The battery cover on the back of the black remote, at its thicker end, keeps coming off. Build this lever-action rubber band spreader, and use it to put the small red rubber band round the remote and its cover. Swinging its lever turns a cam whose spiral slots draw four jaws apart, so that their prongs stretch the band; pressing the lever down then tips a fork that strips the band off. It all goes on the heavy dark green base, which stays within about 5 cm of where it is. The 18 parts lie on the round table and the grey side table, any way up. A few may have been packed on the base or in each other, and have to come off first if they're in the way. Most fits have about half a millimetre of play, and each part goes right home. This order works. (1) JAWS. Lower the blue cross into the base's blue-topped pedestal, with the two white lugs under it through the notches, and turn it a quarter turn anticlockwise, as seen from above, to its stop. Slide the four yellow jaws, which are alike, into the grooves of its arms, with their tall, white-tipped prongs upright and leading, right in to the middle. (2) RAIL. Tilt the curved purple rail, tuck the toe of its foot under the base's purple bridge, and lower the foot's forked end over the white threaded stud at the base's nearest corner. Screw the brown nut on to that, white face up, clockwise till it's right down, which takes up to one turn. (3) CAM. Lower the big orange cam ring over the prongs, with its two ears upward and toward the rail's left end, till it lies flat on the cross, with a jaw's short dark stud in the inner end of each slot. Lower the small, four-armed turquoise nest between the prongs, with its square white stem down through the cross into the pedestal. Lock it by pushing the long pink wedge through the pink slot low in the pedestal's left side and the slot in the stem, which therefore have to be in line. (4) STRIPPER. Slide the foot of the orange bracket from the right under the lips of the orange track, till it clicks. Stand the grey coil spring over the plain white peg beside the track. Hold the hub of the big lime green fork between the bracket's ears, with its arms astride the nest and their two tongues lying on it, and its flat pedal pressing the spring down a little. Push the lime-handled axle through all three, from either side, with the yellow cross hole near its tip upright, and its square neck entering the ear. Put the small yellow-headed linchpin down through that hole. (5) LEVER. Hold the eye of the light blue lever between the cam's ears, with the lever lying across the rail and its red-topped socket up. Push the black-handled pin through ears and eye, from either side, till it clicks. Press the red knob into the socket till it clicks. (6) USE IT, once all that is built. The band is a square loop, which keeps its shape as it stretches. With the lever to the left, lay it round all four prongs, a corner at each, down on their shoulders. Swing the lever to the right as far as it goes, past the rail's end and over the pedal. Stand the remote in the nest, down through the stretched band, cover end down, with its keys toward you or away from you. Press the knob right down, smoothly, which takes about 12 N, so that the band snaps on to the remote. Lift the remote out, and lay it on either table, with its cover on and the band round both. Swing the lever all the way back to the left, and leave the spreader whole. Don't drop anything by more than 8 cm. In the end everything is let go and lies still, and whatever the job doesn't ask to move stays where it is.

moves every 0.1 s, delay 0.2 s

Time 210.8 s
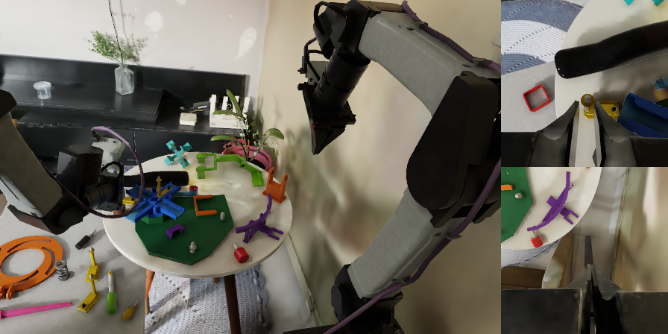C533 R542583398492591541598499520001 L439634418511535593599501488016

L501498501
L500498501
hold
hold
hold
